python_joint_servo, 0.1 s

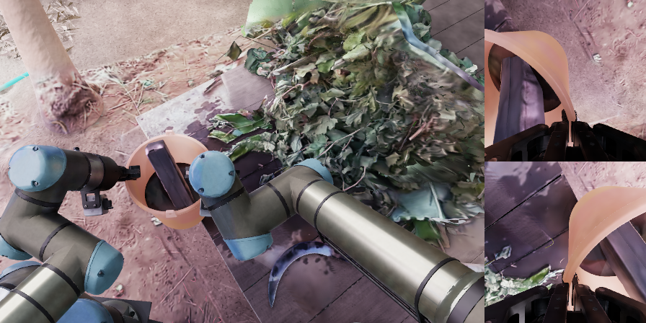R joints 128 -87 121 -148 -101 33, 375 95 177, 42 10 -90, -7 99 8, 5. L joints 66 -126 147 -137 -90 -32, 351 296 180, 40 -17 -90, -11 97 -23, 4. Camera 12 14 949, 47 1 -88, 8 -100 3
right.servo_j([2.233, -1.524, 2.111, -2.579, -1.758, 0.583])
right.gripper.move(0.005)
left.servo_j([1.153, -2.195, 2.558, -2.396, -1.571, -0.565])
left.gripper.move(0.004)

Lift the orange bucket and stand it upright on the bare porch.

right.servo_j([2.185, -1.561, 2.151, -2.600, -1.730, 0.538])
right.gripper.move(0.000)
left.servo_j([1.057, -2.182, 2.551, -2.411, -1.532, -0.651])
left.gripper.move(0.000)
